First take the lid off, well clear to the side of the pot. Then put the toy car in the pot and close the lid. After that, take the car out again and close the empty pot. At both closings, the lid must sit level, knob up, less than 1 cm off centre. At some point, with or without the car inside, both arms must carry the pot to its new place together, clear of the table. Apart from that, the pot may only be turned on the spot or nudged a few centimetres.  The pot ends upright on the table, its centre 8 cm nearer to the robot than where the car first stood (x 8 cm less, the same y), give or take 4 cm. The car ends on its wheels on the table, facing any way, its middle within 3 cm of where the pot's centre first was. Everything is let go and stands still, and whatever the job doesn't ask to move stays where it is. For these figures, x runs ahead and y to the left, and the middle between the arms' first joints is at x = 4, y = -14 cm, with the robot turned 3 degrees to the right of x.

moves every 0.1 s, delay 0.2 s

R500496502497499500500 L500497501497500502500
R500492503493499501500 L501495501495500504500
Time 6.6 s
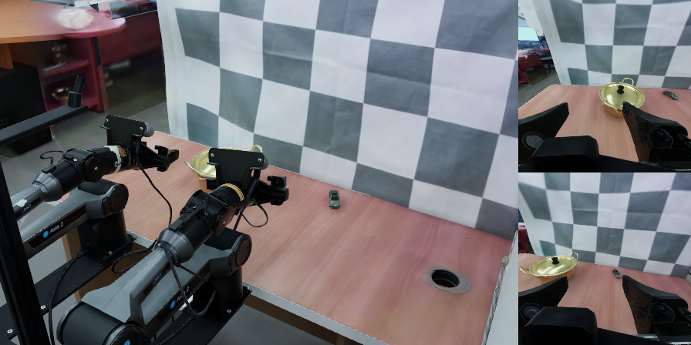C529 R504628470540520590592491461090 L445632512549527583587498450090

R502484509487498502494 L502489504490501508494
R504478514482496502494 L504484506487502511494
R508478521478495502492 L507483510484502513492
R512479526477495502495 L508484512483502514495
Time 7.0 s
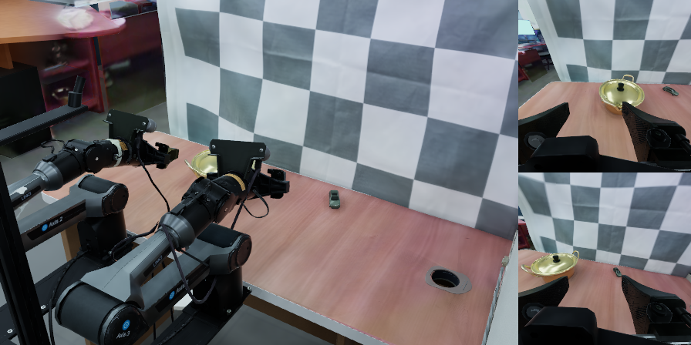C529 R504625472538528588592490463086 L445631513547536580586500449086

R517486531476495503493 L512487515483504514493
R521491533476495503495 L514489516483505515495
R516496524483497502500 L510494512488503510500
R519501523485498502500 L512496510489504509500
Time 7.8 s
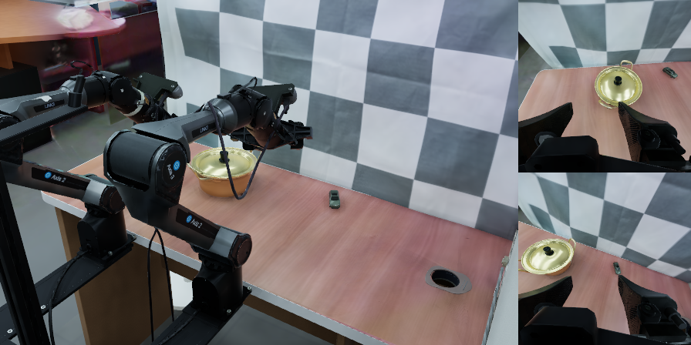C529 R515618488527566570596485477075 L452625519539571559581504442076

R533517525484499504500 L519501511490508509500
R534520523485499504500 L521503510490508509495
R534523521485499504500 L523505508490508509500
R533526519485499505500 L524506507489508508500
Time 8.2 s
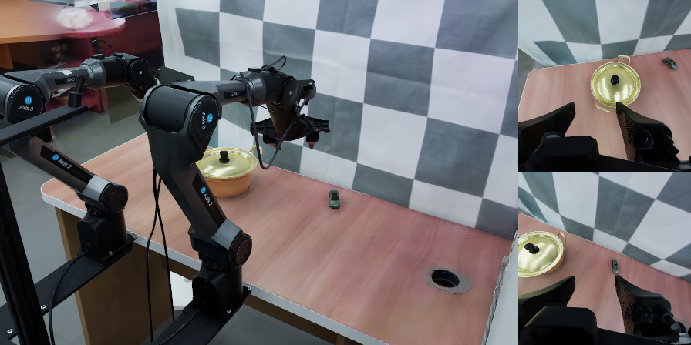C529 R524622497522579558597487480066 L457626523534581548576506435067

R524519512489499503500 L517505505492505506500
R523522510490499504492 L516506505493506506500
R524525511489498504492 L519508505492506507500
R528531513488498505500 L523510507490507508500
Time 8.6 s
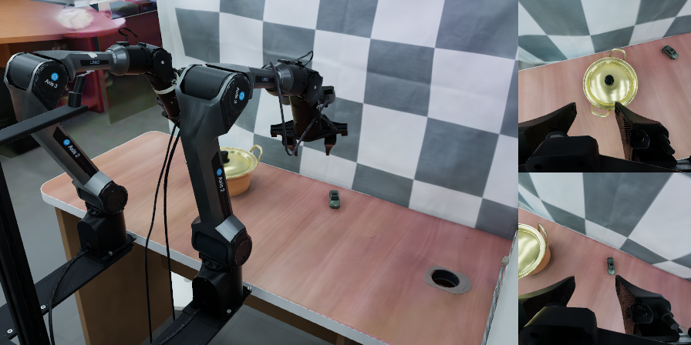C529 R533630503517587546598490482065 L463629525529589536570506429064

R521524509491498504500 L518507504492505506500
R519526507491498504500 L517509504492505506492
R520530508490497504500 L518512505491506507492
R521534509489497505500 L520514506490506508500
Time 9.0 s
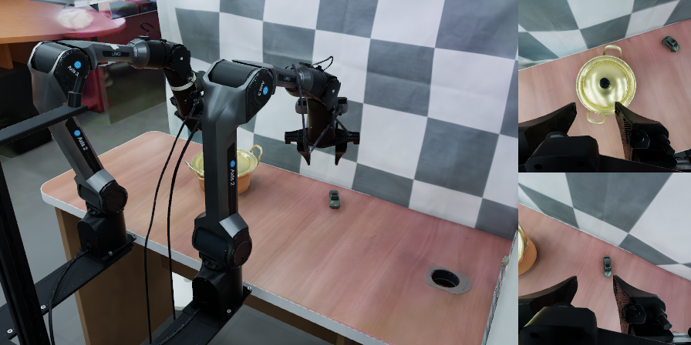C529 R540638507512592537599494485059 L469632527523594527566505425062

R517528506491498504500 L517512504492505506500
R513524504493498503493 L514511503493504505495
R511521503494497503493 L512510503494503504495
R510521503494497503500 L511510503494503504500
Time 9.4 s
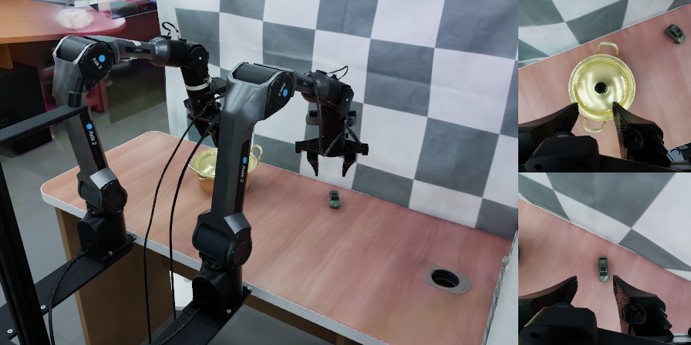C529 R545648510506596529599497487057 L474636529516597517561504421056

R509519501494498503500 L509509502494502503500
R507516500495498502500 L508507501495502503500
R506512500496498502500 L507506501496502502500
R506510500497498501500 L506505501496502502500
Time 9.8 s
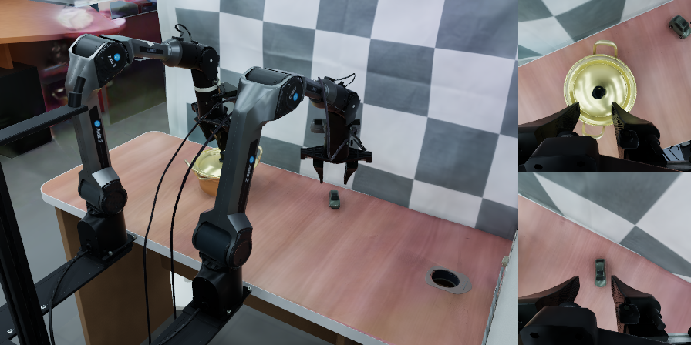C529 R548654512502597524599500489052 L476639531512599512559503419052

R505510500497498501500 L506504500496501501500
R505510500497499501500 L506504500496501501500
R505511499497499501500 L506504500497501501500
R504508499497499501500 L505503500
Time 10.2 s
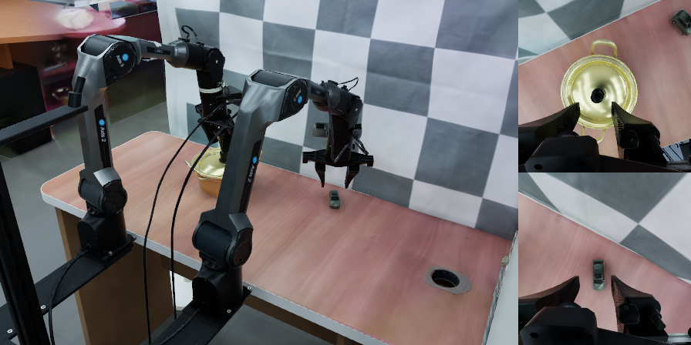C529 R549657513501598522600501491052 L478641532509599509558502418052

R504505498 L504501499
R503503498 L503500498
R503502497 L503500498
R503502497 L503500499
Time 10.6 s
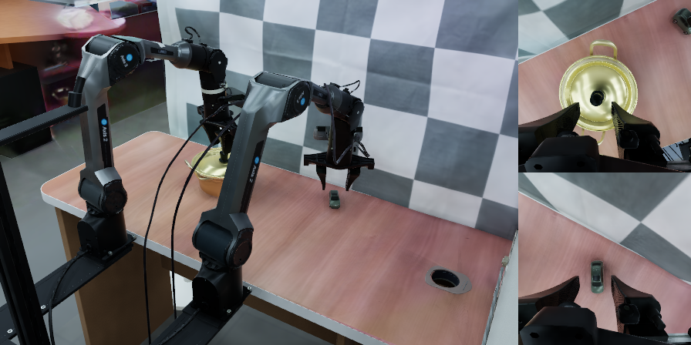C529 R549659513500598520600502491052 L478642532508599507557501418052

R502502497 L503500498
R502502498 L502500499
R501501499 L502500499
hold
hold
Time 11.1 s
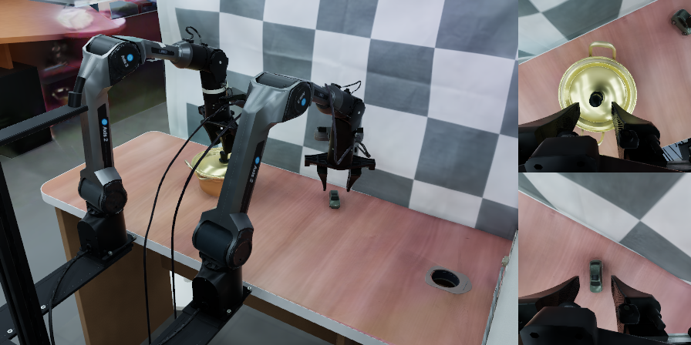C529 R550659512500598519600502491052 L479642532509599507557501418052

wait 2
R498509501500499500500 L501509503
R497519501500497500500 L502518505
R497525501 L501524505
R497528502 L501526504
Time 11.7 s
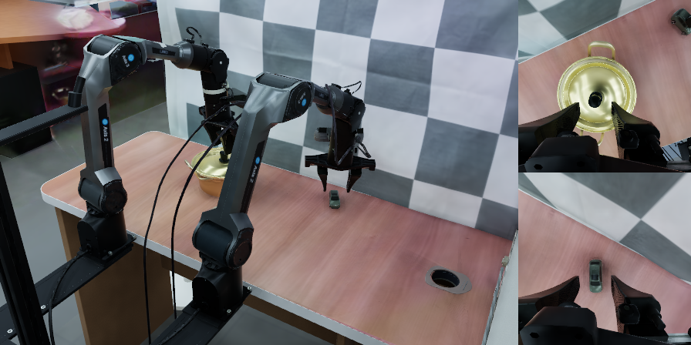C529 R550660512499598518600502492052 L479643532508599506557500418052

R498521502 L500521503
R498515503 L500515502
R498508503502500500460 L499509502501499499460
R497504504502501500461 L499505502501499499460
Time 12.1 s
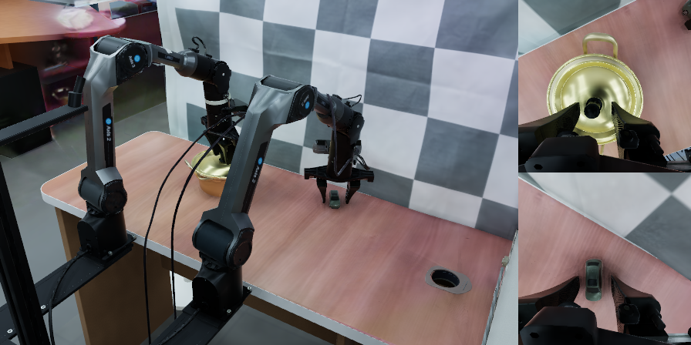C529 R550668511499599517600502494052 L480650532508600505556500417052

R497502503501501500475 L499504502501499499472
R497502502501501501487 L499503501501500499488
R497502503501501501487 L499503502501500499488
R497502502501501500487 L499503502501499499488
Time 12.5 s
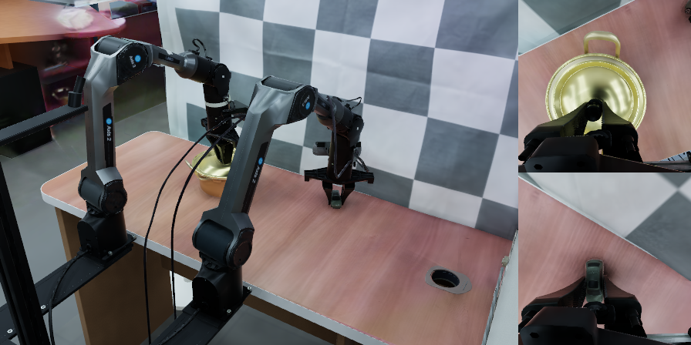C529 R550668512500598518600501495026 L480651532508599506556500417022

R497496502 L499492501
R497489501 L499481501500497500490
R498478501 L494463504501492499490
R497467501500502501490 L489446507503487498490
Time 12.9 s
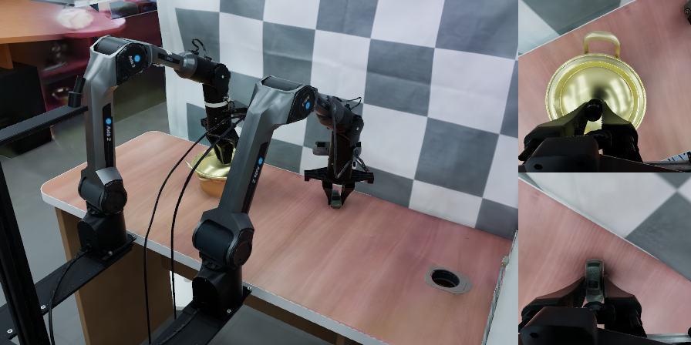C529 R550668512500598518600501494026 L480651532509599506556500417022

R491462503500503500490 L475455511503486498490
R486463505501503500490 L465471516502486499490
R482467506501503499490 L458485519501488500490
R478471507 L457492519501489501490
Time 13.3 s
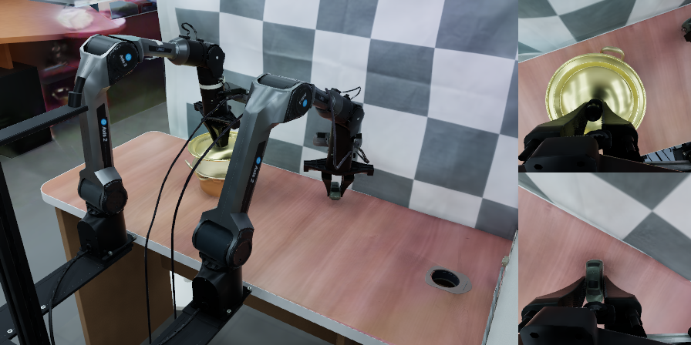C529 R548661512499598518600503491026 L476639535511599509565500424022

R475473508500502499490 L456494517500491501490
R475477507 L461495514500492501490
R471477507500502499490 L461495514500492501490
R467475508500503498490 L461496514500492500490
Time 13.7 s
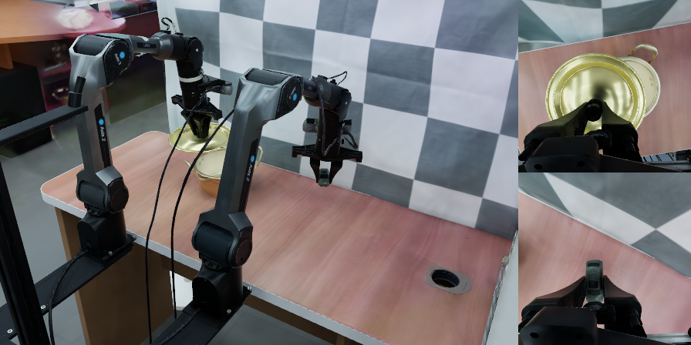C529 R541654515499598519599503489026 L463637543509599511575501434022

R475480505 L472496509500495500490
R472482505499503499490 L475495508500495500490
R468483505 L476495509500495500490
R477486503499503499490 L482495506500496500490
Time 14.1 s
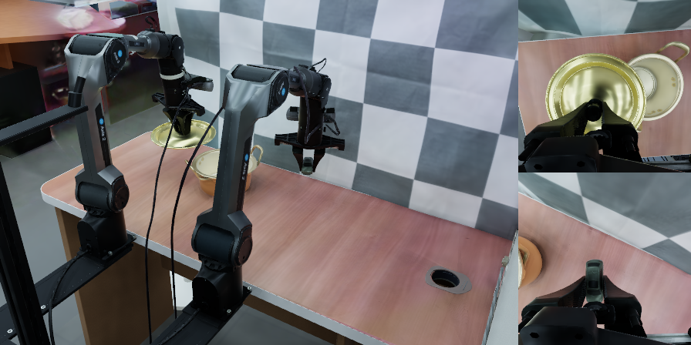C529 R531648519500598519599502486026 L452638548508599512580501440022

R472486505500502499490 L481495507500496500490
R468486507500503499490 L481495508500496500490
R476488504500503499490 L486495507
R471489505500503499490 L486495507500497500490
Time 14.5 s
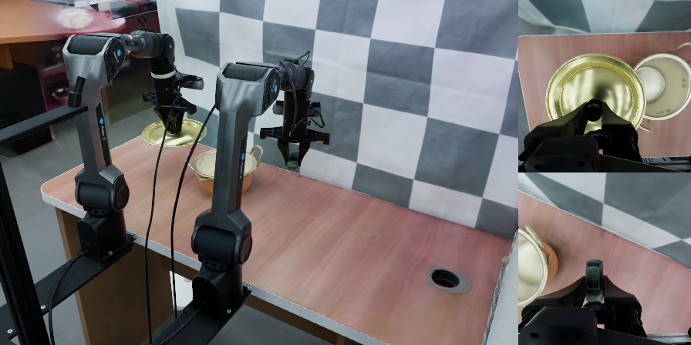C529 R522645521501598518599502484026 L446638550507599512583501444022

R467489507 L486495507500497500490
R476490504500503499490 L489495505
R471491506500502499490 L489495505500497500490
R467491508500503499490 L489495506
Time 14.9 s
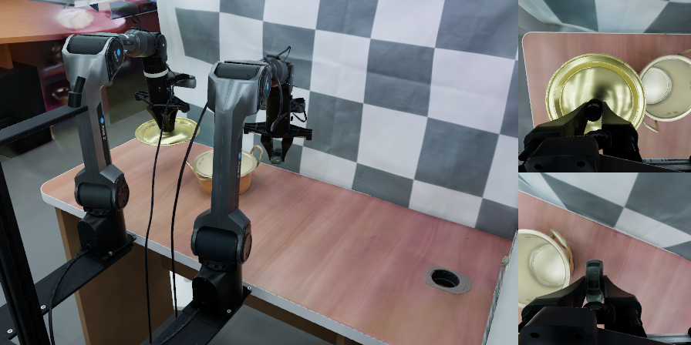C529 R512644524501598518598502481026 L441638552507599513585501447022

R476491506501503498490 L492495505
R472491508501503498490 L491495505500498500490
R468493509500503498490 L490495505500497500490
R478493508500503498490 L491495504
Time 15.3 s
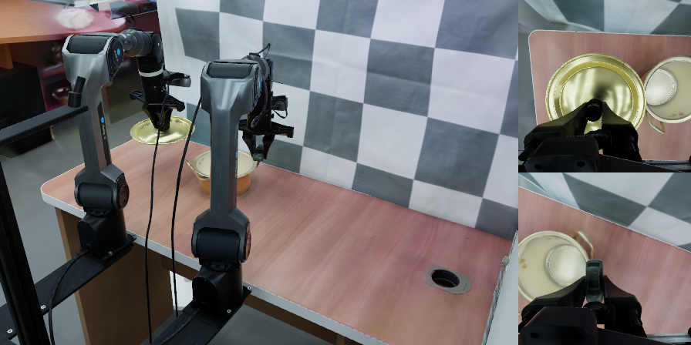C529 R502643526502598517598502478026 L438638554507599513586501449022

R475497508 L491495504
R476500507500502499490 L492495504500498500490
R477501507500503499490 L492495504
R484500505 L494495503
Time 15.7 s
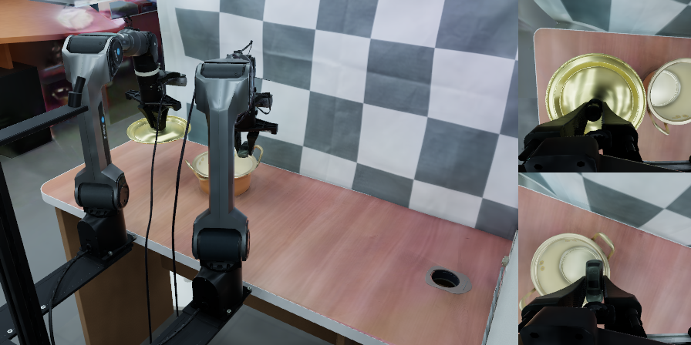C529 R493643529503598518597501476026 L435638555506599513588501452022

R487500505 L495495503
R490501504 L495494502500499500490
R490502505501501498490 L495495502
R491501505 L496495502
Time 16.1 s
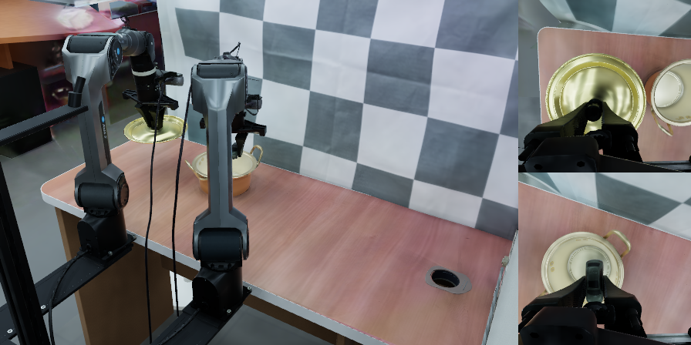C529 R487644530503599517597502474026 L433638556506599514588501453022

R492501506 L497495502
R493500506502501499490 L497495502500499500490
R494500506 L497494502
R493500506 L497494501
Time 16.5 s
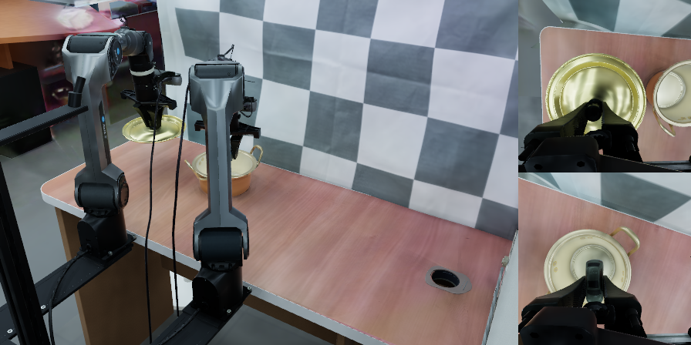C529 R484646530504599516596501473026 L432638557506599514589501454022

R495499506 L497494501
R498497505 L498495500
R500496505 L499495500
R501495505 L500495500
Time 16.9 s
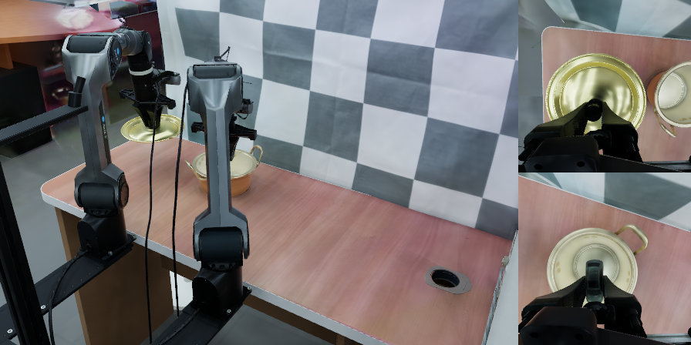C529 R481647531503599516596501472026 L431638557506599514589501454022

R501495505 L500495500
R501496505 L500496500
R501497504 L500498500
R500498502
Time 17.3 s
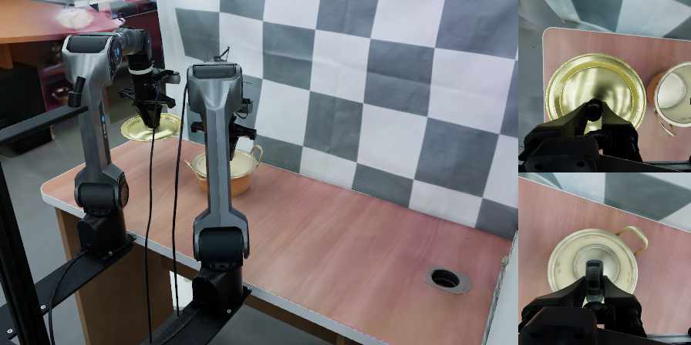C529 R482647531504599516596501472026 L431637558506599514589501454022

hold
hold
hold
hold
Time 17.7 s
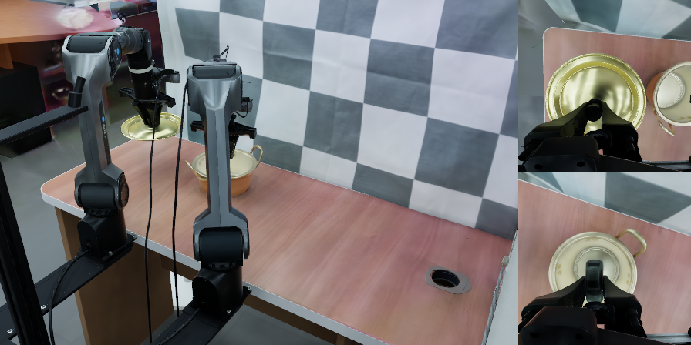C529 R482647532505598517596500472026 L431637558506599514589501454022

R499509502
R497518503
R496531504
R496542502
R498533499
R499530498
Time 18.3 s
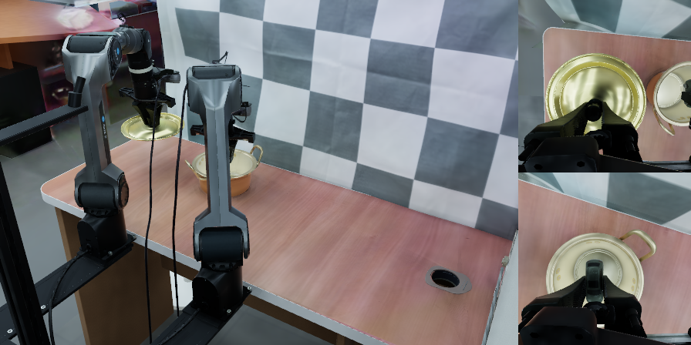C529 R481652534505598519596501472026 L431637558506599514589501454022

R500528498
R500527498
R501525497
R501518496
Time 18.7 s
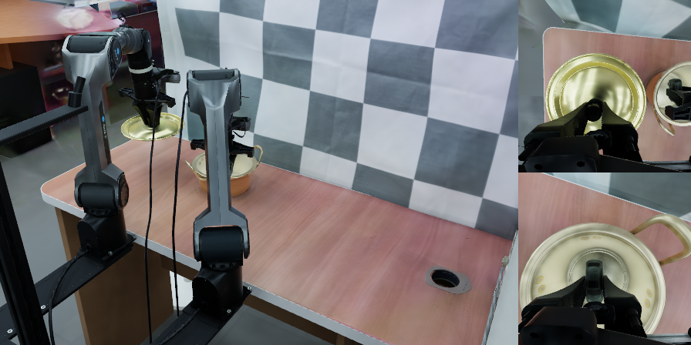C529 R480661534505598519596501472026 L431637558506599514589501454022

R501513497
R500508497499501500517
R500506496499501500517
R501505496498500499511
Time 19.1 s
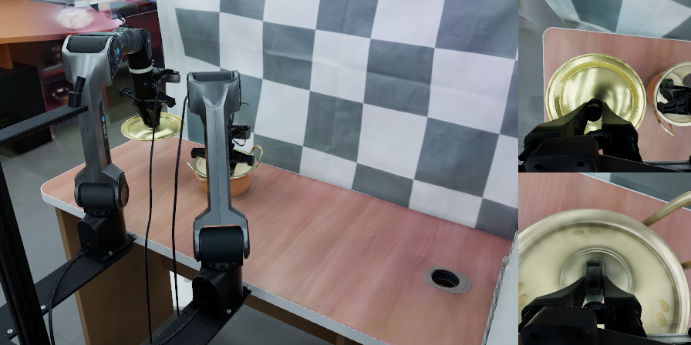C529 R480666534505598519596501472028 L431637558506599514589501454022

R501505495
R501504495
R500504495
R500491495
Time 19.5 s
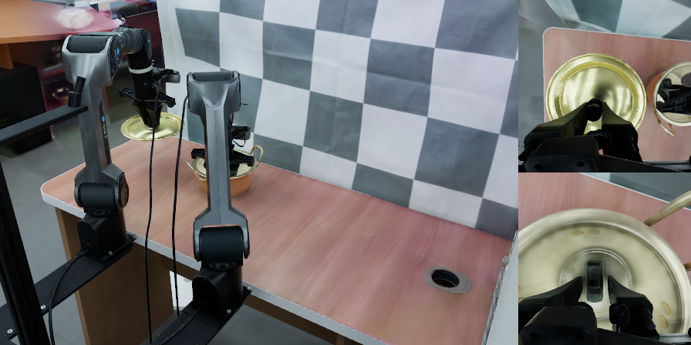C529 R480667534505598519596500472042 L431637558506599514589501454022

R500478496
R501465497
R500453499500499500500
R500448500501497500500
R499463499
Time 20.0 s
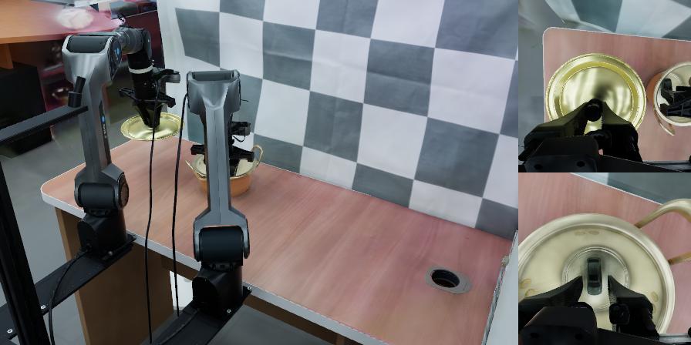C529 R481662534506598517596499472042 L431637558506599514589501454022

R502464496500491498500
R506462493500485497500
R506465494500486497500
R516473488501485496495 L507500496500501500490
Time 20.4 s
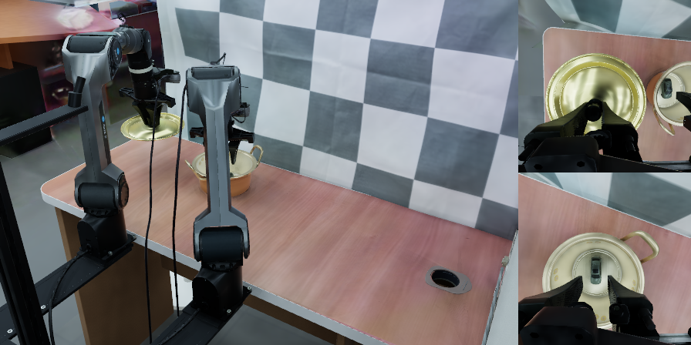C529 R481650534507598518597498477042 L431637558506599514589501454022

R527483481501485496495 L514500493500503500490
R535489477501485495500 L517500491499504500490
R539493477501484495500 L526500486499506500490
R539494478502484495500 L532499482499507500490
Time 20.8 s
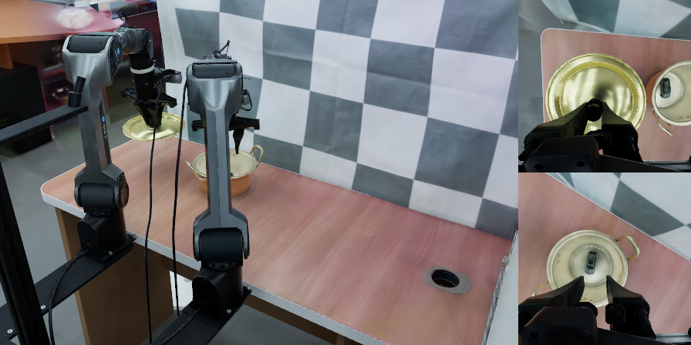C529 R485643529507598518600494494037 L433637557506599513588501453022

R539495477502483495500 L537499478499508501490
R539495477503483495500 L538499477499508501490
R538495477503483495500 L538500476499509501490
R537495477503484496500 L536500477499509501490
